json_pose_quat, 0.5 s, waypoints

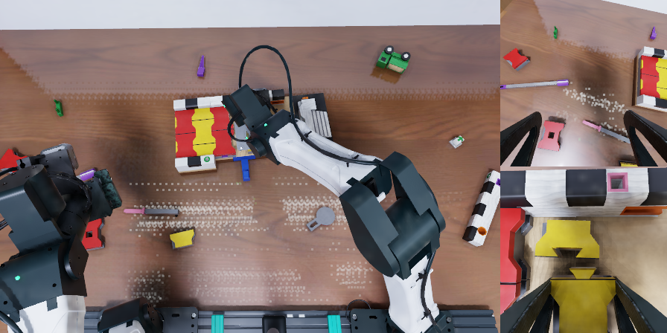R 430 34 47, 51 8 -85, 13 -99 -1, 52. L 245 339 212, 68 25 -69, 33 -94 -1, 80. Camera 54 30 794, 35 2 -93, 0 -100 -2
{"right": {"position": [0.430, 0.034, 0.047], "rotation": [0.023, -0.961, -0.059, -0.268], "gripper": 0.052}, "left": {"position": [0.245, 0.339, 0.212], "rotation": [0.070, -0.905, -0.154, -0.390], "gripper": 0.080}}

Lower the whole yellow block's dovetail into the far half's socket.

{"right": {"position": [0.434, 0.049, 0.049], "rotation": [0.020, -0.960, -0.054, -0.273], "gripper": 0.011}, "left": {"position": [0.245, 0.338, 0.212]}}
